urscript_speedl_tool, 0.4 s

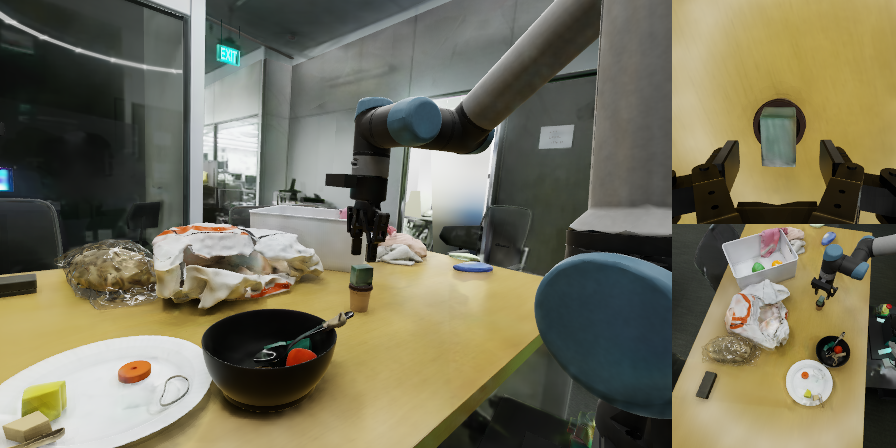R 67 144 672, 0 100 0, -41 0 91, 54. Camera 271, 1 13 99, 100 -7 0

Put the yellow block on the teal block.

speedl(in_tool([0.003, 0.001, 0.002, 0.00, 0.00, -0.02]), a=5)
rq_move(94)
